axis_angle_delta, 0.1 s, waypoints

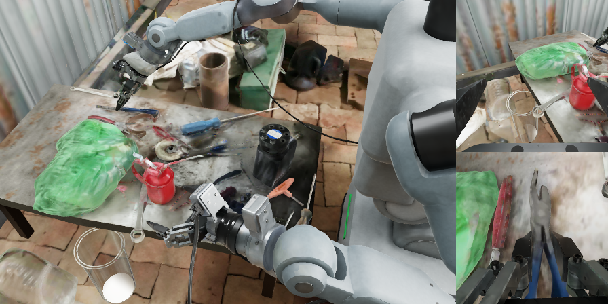R 817 -118 27, 48 34 -81, 9 -94 -34, 22. L 421 331 246, 93 -26 -26, -27 -96 -4, 101. Camera 169 717 859, 21 -66 -72, -95 -31 0

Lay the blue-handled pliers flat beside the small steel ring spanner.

right position: 0.8 -0.4 2.0; rotation: 0.33 -0.77 -0.54 0.6; gripper: 0.0
